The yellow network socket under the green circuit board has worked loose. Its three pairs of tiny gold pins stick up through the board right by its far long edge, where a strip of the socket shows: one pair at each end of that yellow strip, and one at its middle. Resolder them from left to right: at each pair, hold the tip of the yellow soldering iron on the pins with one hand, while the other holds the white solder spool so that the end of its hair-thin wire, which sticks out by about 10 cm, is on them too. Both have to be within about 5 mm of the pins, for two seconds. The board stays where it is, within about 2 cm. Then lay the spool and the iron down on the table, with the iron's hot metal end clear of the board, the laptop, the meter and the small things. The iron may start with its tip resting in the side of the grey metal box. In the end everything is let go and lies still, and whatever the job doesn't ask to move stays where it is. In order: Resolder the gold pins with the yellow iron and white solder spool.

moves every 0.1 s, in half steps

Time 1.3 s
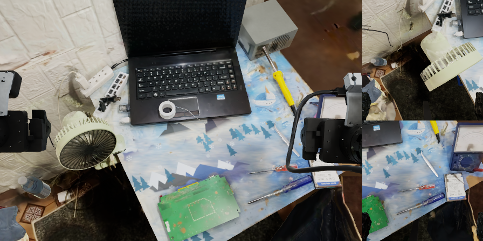C565 R566630305502588548600499498094 L428632307500588547600500500094

R499508516504498500500 L517504511502508498500
R498518532506498498500 L534508524504516496500
R496530554510496499494 L555512540506526494500
R495532570516494497494 L570514555509534493500
R495524572518496497500 L566512555511534493500
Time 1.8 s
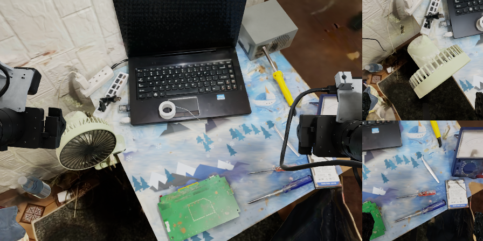C565 R566636310501587550600499500089 L435635312507588547599499489094

R497524578520496497500 L570512557513536491500
R496524584522496498500 L574508559513538491500
R497522578520496499500 L572506555513536491500
R494524582520496499493 L576508559513538491500
R494522586522496500493 L578506560515540489500
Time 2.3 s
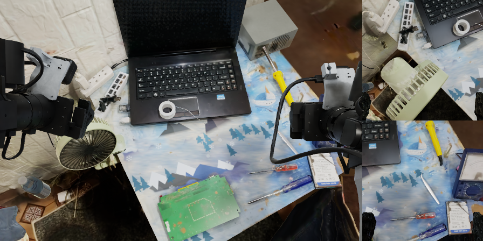C565 R566643322501583556600496503084 L447638321519586548595496469094

R491520578522496500500 L572504553515536489500
R490522582522496500495 L576508553513538489495
R492522586524496500495 L580510556515542489495
R493518578522496502500 L573510549513538489500
R492524582522494502500 L575512551515540489500
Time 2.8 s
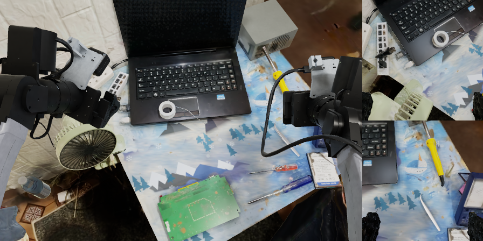C565 R565651335501578563600494505079 L459643330532583546587494450090

R490526586524494502500 L579512552517544487500
R489520575522492502500 L569508545515540489500
R489524577522492502493 L571516545515542487500
R490524584526490502493 L571518545515544487500
R489518573524490502500 L563510538517540487500
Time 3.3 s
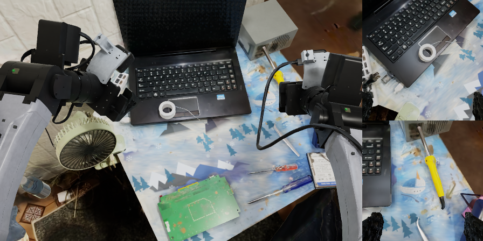C565 R566658347500572569600494507072 L469649337545580540574492433090

R489526575522490500500 L565518539517542487495
R490526582524490500500 L565520539519546485495
R489518571522490500500 L558518532515540487500
R491528574522488500494 L558532532515542487500
R495530576524488498494 L560534530517546485500
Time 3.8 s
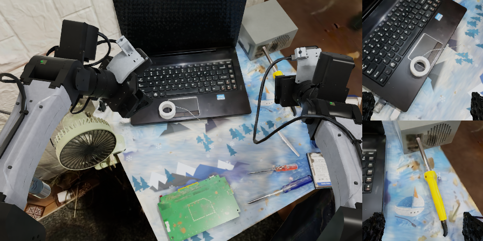C565 R567666358499566575599493508068 L477658343556576533558493419087

R493522568522488498500 L552524526517540485500
R499532568522488498500 L551540522515544485500
R503532570524488498500 L549548519515546485500
R504524562522488498500 L543542515513542485500
R504530562522488498494 L541548515513542485495
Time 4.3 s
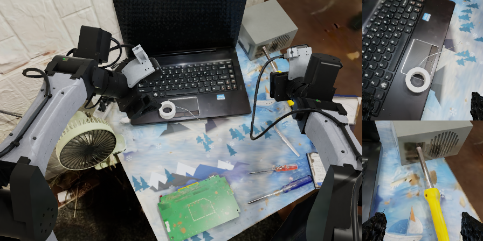C565 R567677369495561579599491512066 L483669347565573523540494408086

R510520561524490498494 L541540513515542485495
R512516563524492498500 L539538515515540483500
R509504549520492497500 L531520512513530485500
R507492547520492497500 L529510510513528485500
R507480549522492496500 L529500510513526485500
